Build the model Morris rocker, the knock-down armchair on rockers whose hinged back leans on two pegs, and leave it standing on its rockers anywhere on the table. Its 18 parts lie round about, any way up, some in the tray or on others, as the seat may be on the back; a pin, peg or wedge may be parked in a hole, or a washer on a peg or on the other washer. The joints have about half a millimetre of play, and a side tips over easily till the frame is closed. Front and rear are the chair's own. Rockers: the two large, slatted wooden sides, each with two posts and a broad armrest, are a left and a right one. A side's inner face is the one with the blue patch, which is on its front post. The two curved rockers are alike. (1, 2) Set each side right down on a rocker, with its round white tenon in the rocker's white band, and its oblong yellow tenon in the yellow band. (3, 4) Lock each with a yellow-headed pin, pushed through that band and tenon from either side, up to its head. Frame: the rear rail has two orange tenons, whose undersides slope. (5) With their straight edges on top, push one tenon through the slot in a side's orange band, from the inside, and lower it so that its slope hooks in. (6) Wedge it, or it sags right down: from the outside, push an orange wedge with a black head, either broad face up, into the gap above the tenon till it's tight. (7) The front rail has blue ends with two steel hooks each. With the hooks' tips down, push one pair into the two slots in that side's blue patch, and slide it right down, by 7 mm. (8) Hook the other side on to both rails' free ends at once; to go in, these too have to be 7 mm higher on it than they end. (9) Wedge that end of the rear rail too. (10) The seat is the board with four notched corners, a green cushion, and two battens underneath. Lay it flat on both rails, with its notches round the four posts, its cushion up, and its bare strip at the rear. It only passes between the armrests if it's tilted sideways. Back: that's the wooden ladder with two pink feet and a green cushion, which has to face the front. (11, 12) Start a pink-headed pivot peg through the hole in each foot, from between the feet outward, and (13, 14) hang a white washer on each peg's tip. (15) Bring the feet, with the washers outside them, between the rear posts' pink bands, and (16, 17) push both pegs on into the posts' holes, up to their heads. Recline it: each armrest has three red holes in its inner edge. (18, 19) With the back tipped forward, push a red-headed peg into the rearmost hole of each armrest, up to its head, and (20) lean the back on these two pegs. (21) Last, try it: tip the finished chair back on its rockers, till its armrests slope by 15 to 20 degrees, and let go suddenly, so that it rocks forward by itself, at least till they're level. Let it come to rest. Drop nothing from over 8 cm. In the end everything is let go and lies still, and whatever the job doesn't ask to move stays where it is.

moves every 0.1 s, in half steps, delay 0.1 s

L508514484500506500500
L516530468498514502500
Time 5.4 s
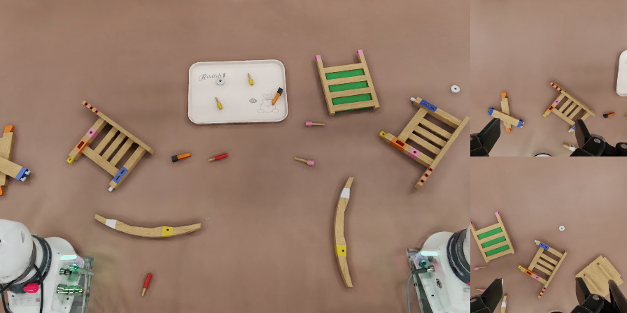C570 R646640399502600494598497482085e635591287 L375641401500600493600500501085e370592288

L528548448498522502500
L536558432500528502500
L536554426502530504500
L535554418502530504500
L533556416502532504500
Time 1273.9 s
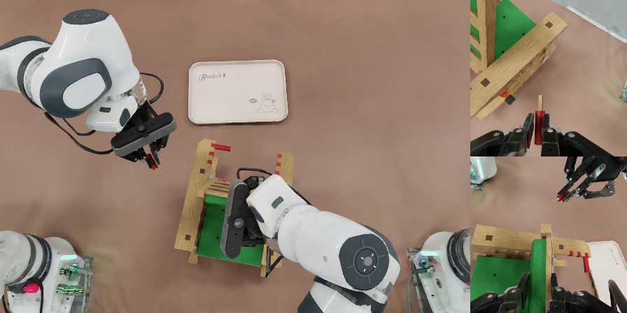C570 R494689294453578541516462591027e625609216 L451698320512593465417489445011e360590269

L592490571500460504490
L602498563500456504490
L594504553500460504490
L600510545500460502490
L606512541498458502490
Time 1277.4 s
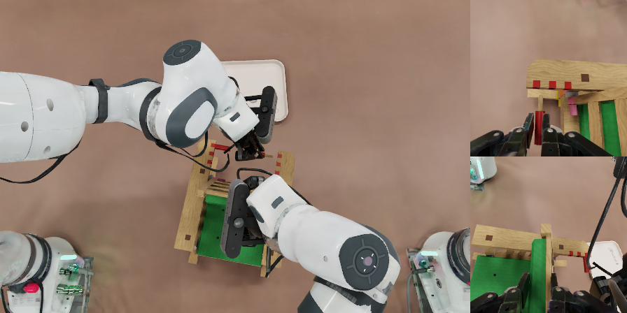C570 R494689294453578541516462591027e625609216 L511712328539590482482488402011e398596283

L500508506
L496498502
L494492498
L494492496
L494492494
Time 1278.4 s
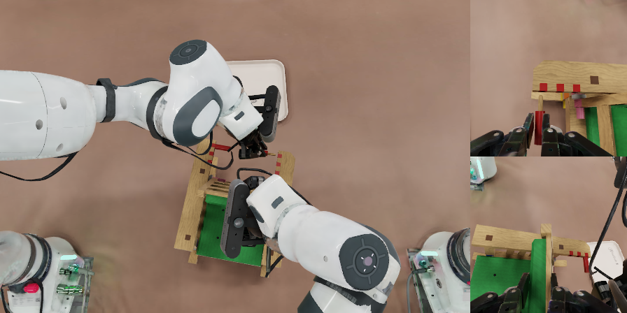C570 R494689294453578541516462591027e625609216 L512713329539591483482489402011e400597284

L490502494
L492502494
L494502496
hold
hold
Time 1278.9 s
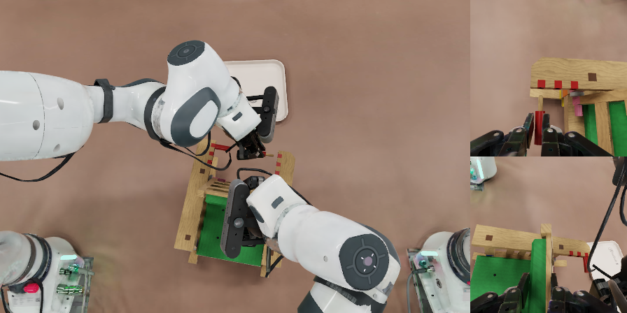C570 R494689294453578541516462591027e625609216 L511714328538591482482488402011e400596284

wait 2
L502500500
L504500500
L506500500
L510498500
L510498500
L512498500
L512498502
L512498502
L512498502
L512498502
L510500502
L510500502
L508502502
L506504502
L504506502
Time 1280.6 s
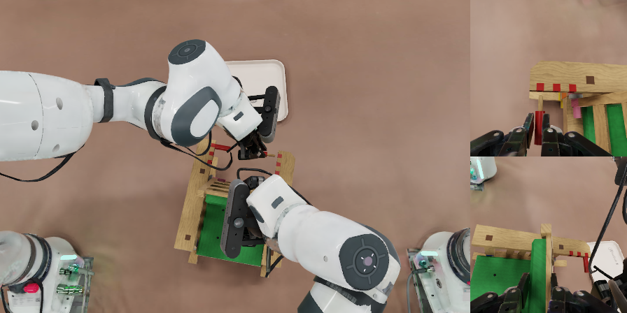C570 R494689294453578541516462591027e625609216 L512712328539590482482488402011e400596283

L502508502
L502508502
L502506502
L502502502
hold
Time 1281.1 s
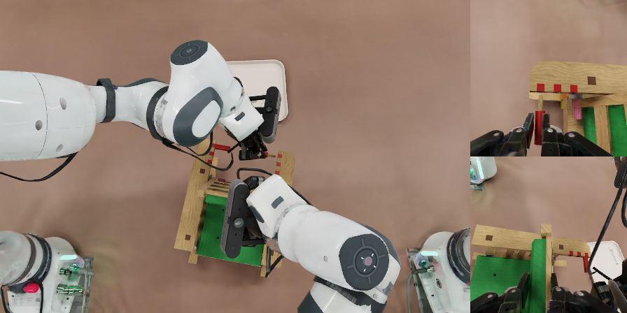C570 R494689294453578541516462591027e625609216 L512714328538591482482488402011e400597284

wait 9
L500500502
hold
L504500500
L506500500
L508500500
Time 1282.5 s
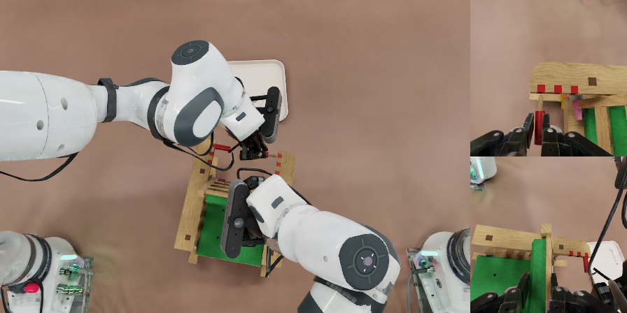C570 R494689294453578541516462591027e625609216 L512713328538591482482488402011e401597284

L508500500
L510500500
L510502500
L512502500
L512504502
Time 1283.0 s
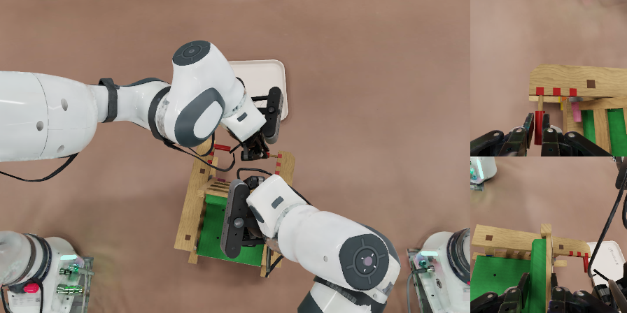C570 R494689294453578541516462591027e625609216 L513713328538591482482488402011e401597284

L512504502
L512504502
L512504502
L512504500
L512502500
L510502500
L508502500
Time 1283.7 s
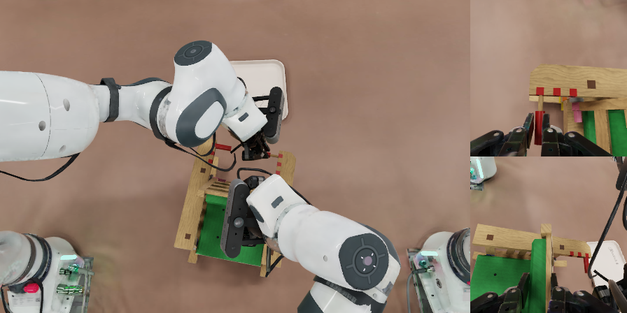C570 R494689294453578541516462591027e625609216 L514713328538591482482488402011e401597284

L506500500
L506500498
R498498496 L504498498
R498498496 L504498498
R498498496
R498498496
R498498496
R498498496
R498498496 L498500500500502500490
R498498496 L496500502
R498498496 L494500504500504500490
R498498496 L492502506
L490502506
L490504508
L490504508
L490504508
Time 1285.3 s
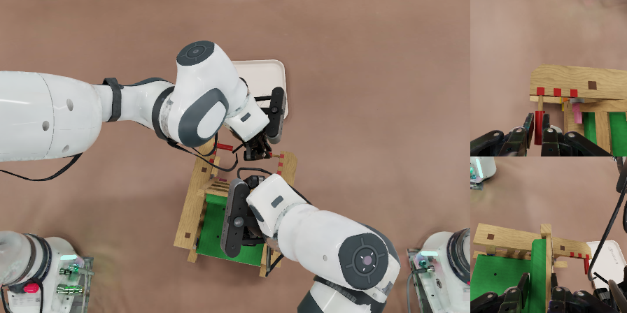C570 R494689294453578541516461591027e625609216 L515714328538591482482488402011e402598284

L488504508
L486504510
L486504510
L486504510
L486504508
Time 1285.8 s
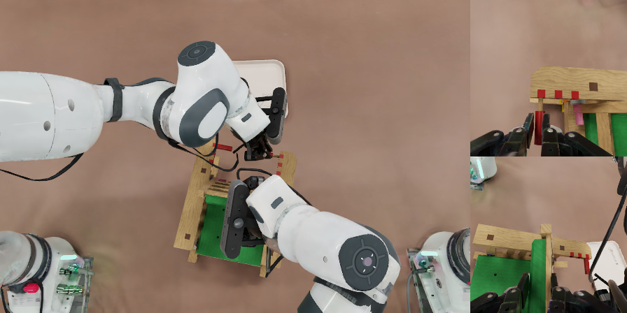C570 R494689294453578541516461591027e625610215 L515714328538591482481489403011e402598284

L486504508
L490502506
L492502504
hold
L500498490
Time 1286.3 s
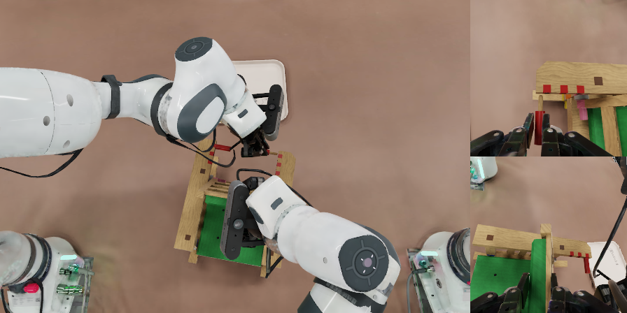C570 R494689293453578541515461591027e625610215 L513714331538591482481488403011e402598285

R502502508 L504498484
R504504508 L504498482
R504504508 L504498484
R504504508 L502498486
R504504508 L500498492
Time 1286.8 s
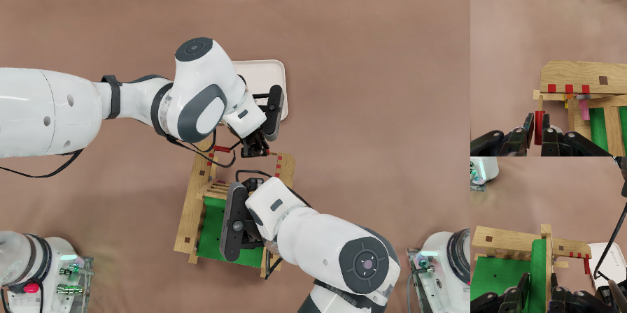C570 R494688293453578541515461591027e625610215 L513714329537591481480488403011e402598285

R504504508 L498498498
R504504508 L498496502
R504504508 L498496502
R504504506 L498496502
R504504504 L498496502
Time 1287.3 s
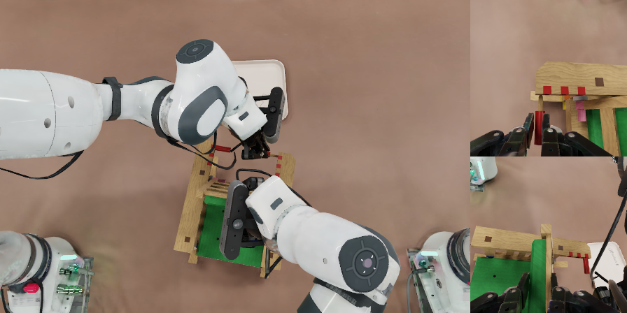C570 R494688294453578541516461591027e625610215 L514715329537591481480488403011e402598285

R504504502 L498496502
R504504502 L498496500
R502504502 L498496500
hold
hold
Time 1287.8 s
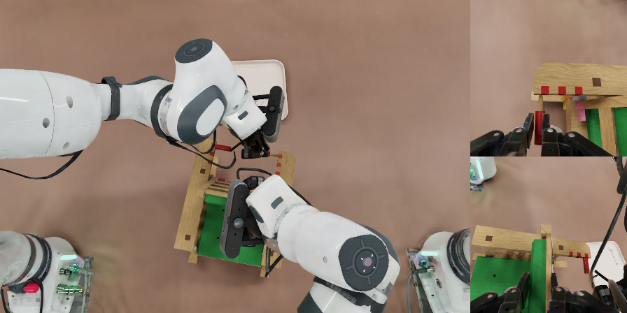C570 R494689294453578542516461591027e625610215 L513714329538591481480488403011e402598285

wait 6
L500500498
hold
L498500498
L496500498500496500490
hold
hold
hold
hold
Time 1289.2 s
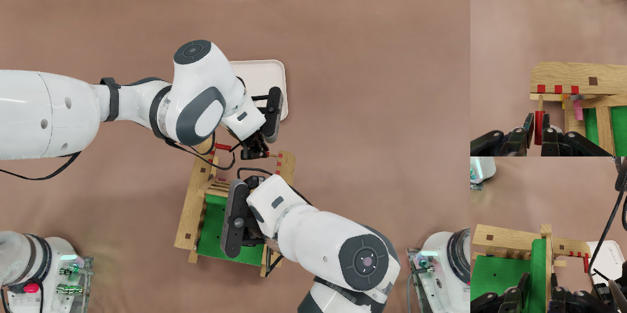C570 R494689294453578542516461591027e625610215 L513714329538591482481488403011e401597284

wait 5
L502500500
L504502500
L504502500
L506502500
L506502500
L508502500
L508502502
L510502502
L510502502
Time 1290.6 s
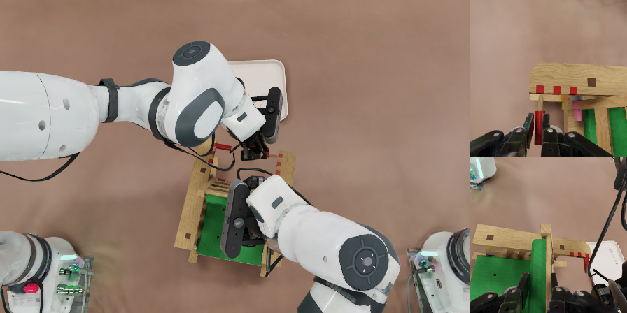C570 R494689294453578541516461591027e625610215 L513714328538591482482488402011e401597284

L512502502
L512502502
L514502502
L512502504
L512502504
L512502506
L512502506
L512502506
L512504504
L510504504
L510504504
L508504504
L508504502
R498498496 L506502502
R498498494 L504502502
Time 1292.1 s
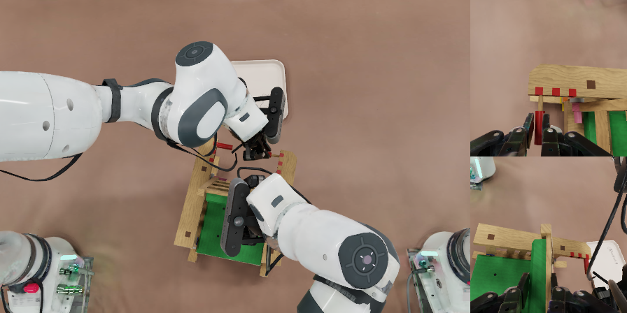C570 R494689295453578542516461591027e624609216 L514714328538591482482489402011e402598284

R498498494
R498496494
R498496494
R498498494
R500498496 L494500500
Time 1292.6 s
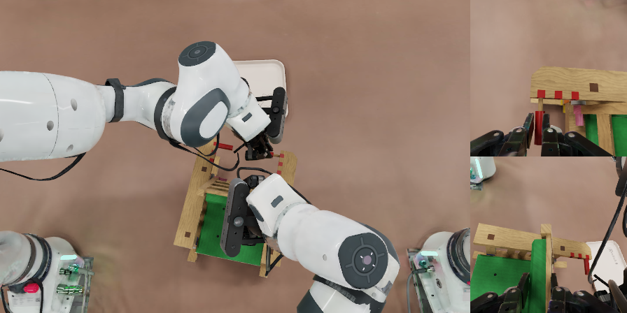C570 R494689294453578541516461591027e624609216 L516714328539591482482488402011e403598285

R500498496 L490500502
R500498496 L490500502
R500498496 L490500502
R500498496 L490500500
R500498496 L492500500
R500498496 L496500500
R500498496 L498500500
R500498496 L500500498
R500498496 L504500498
R500498496 L506500498500502500490
R500498496 L510500498
R500498496 L512500498
L514500498
L516500498
L518502500
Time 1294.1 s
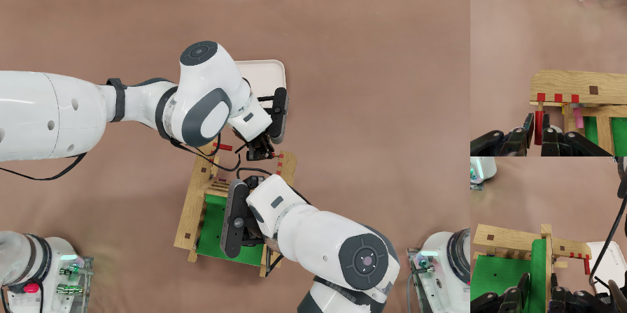C570 R494689294453578541516461591027e625609216 L516714328538590481481488403011e403598285

L520502500
L520504502502502500490
L520504504
L520506504
L518506504
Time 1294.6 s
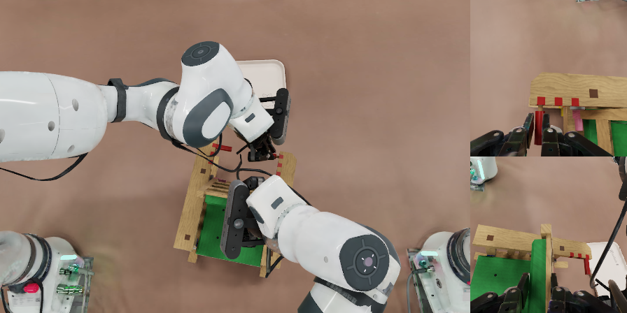C570 R494689294453578541516461591027e625609216 L517713327539590481481488403011e403598285

L518506506
L516506506
L516506506
L514506506
L510506506
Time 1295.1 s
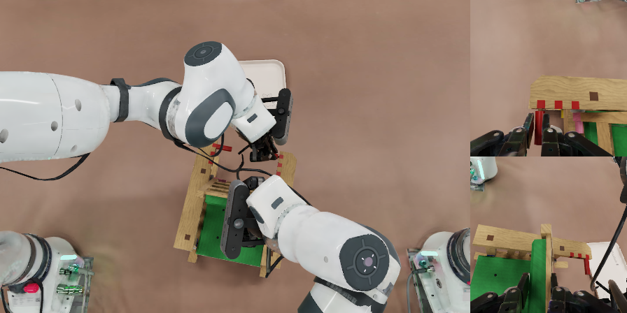C570 R494689294453578541516461591027e625609216 L519714327538590481480488403011e404599285

L506504506
L502502504
hold
hold
hold
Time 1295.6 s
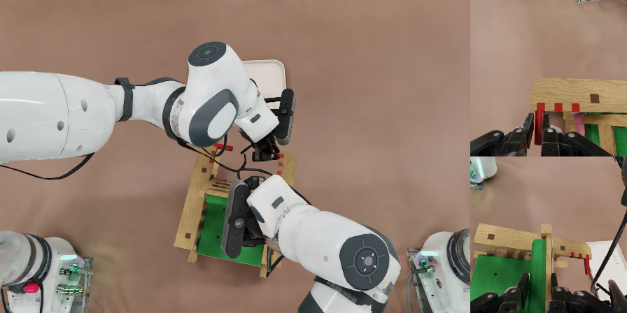C570 R494689294453578541516461591027e625609216 L520714327538591481480488403011e405600285

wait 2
L500498502500500500514
L500498502500500500513
L500498502500500500513
L500498500500500500507
hold
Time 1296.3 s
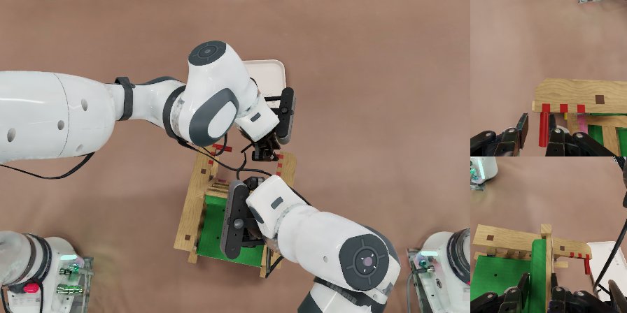C570 R494689293453578541515462591027e625609216 L520714328538591482480489403024e405600286

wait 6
L496498498
L496494498
L494490500
L492484500
L488476502
L484466504
L476450506
L470436510
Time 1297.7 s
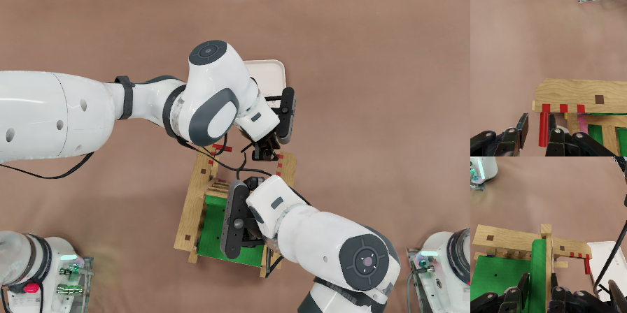C570 R494689293453578541516462591027e625609216 L519713328538591482480489403024e404599285

R502502504 L468430512
R502502504 L466430512
R502502504 L470450500
R504502506 L474470490
R504502506 L480486486
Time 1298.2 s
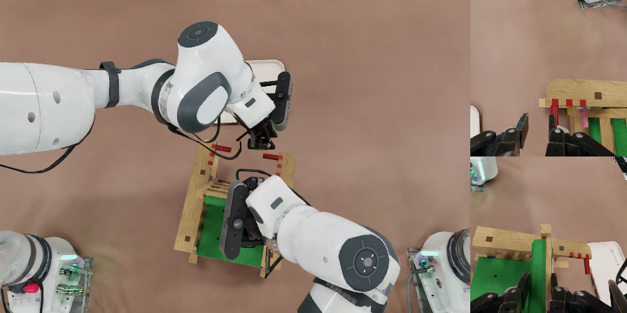C570 R494689293453578541516462591027e625609216 L517703332539591484481490402024e400597284

R504502506 L480494484
R504502506 L480496484
R504502504 L480496484
R504502504 L482494488
R504502504 L484494490
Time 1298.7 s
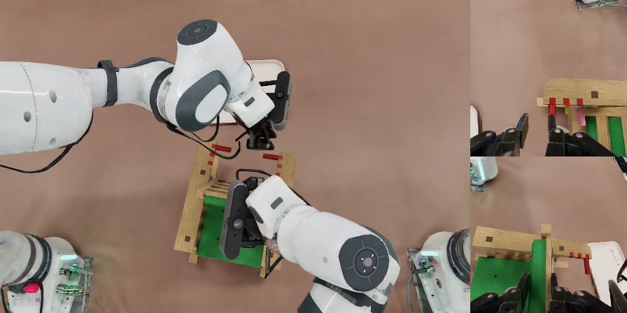C570 R494689293453578541516462591027e625609216 L516703331538591482481489403024e399596284

R504502504 L488494492
R504502504 L492496494
R504502504 L496500494
R504504504
R502502504
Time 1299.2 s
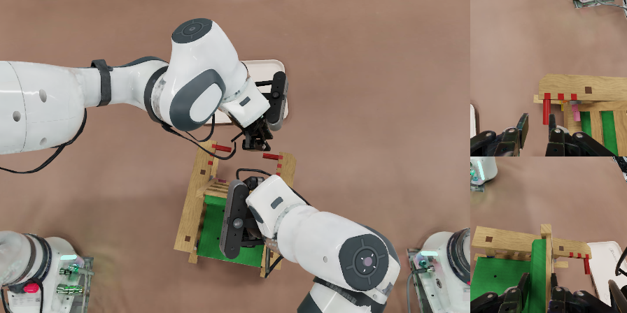C570 R494689294453578541516462591027e625609216 L514702330538591481480488403024e398596283

R502502502 L504502502
L504502504
L504502504
L504502504
L504502504
L504502504
L504502504
L506502504
L506502504
L504502504
L504502502
L504502502
L504502502
L504502502
L504502502
hold
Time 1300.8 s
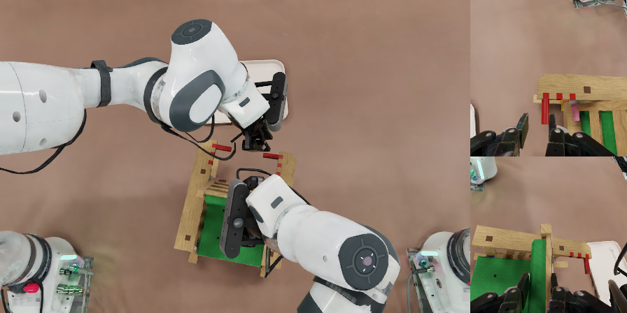C570 R494689294453578541516462591027e625609216 L514703330538591482481488403024e398596283

hold
L504498500
L504498500
hold
hold
hold
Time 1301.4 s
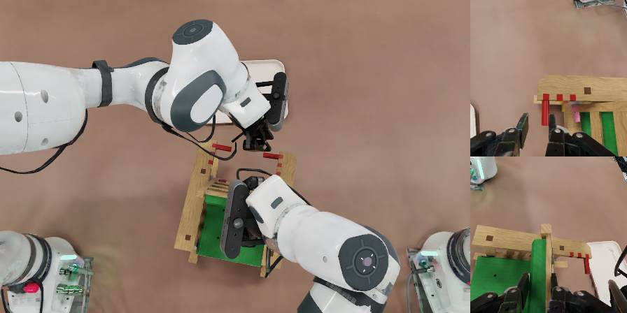C570 R494689294453578541516462591027e625609216 L515703330538591482480489403024e398596283

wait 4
L484494508502506502500
L470488516504510502500
L444480528506516504500
L420470535508520506500
L428470526504516506500
L418464521506518506500
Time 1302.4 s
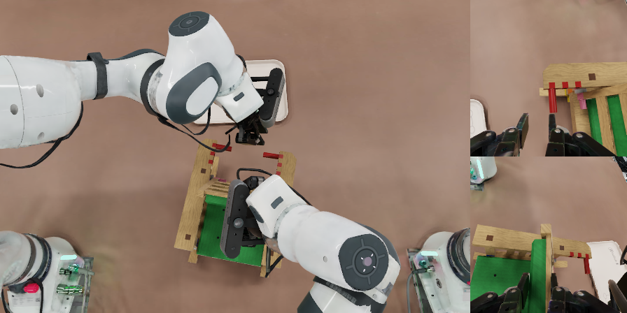C570 R494689294453578541516462591027e625609216 L509702336535592483472493404024e396595284

L408466515508522506500
L416474507508518506500
L404476503508520506500
L394478497510524508500
L404482493508522506500
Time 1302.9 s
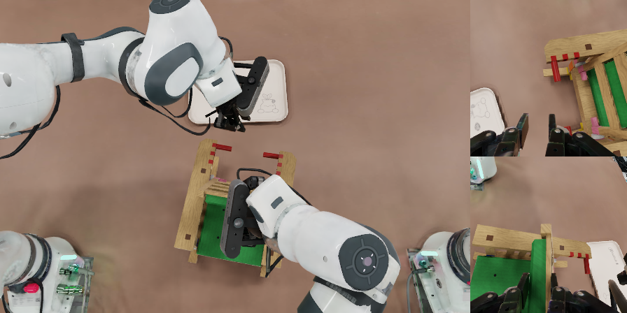C570 R494689294453578541516462591027e625609216 L498697341530594485460498408024e390593283

L396484487508524506500
L390486485510526506500
L402488481508522506500
L396490477510522504500
L390490475512526504500
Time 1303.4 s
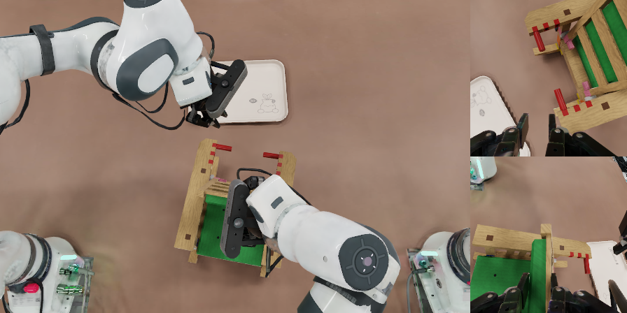C570 R494689294453578541516462591027e625609216 L484696343524596488447503416024e381591279

L402492473510522504500
R502496508494500502490 L394492471512524504500
R502494516490500502490 L390492469514528504500
R504492516488500504490 L404494471510522504500
R504492524482498504490 L400494465514528504500
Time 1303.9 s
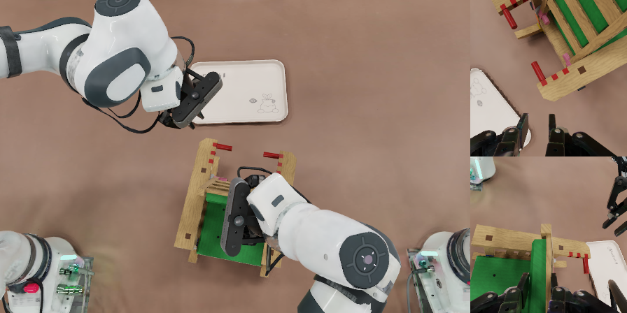C570 R495689295453578542517462591027e625608217 L470695342519598493433508426024e371589273

R502488528476496506490 L396494463518532504500
R502486536468496508490 L400496453522540506500
R502484540462494508490 L408496445522542504500
R502486546454494510490 L424498432524546504500
R500488550450492512490 L441500418526546504500
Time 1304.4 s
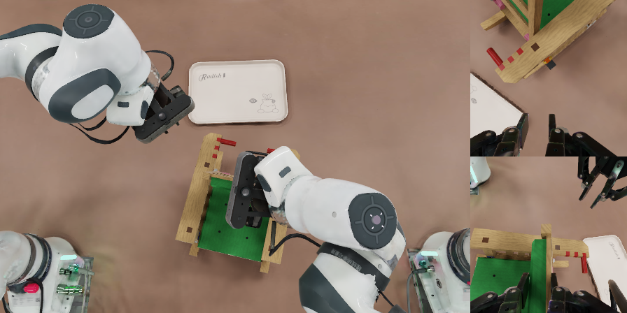C570 R498686304452581533520473594027e625603225 L456694338513599502417512445024e358590266

R500494556444492514490 L455504402528546504500
R496498562442492514490 L465504392528546504500
R494504564438492514490 L473506384528546506540
R490510566438492516490 L477506384528546506540
R482512544450492514490 L481506410522534502540
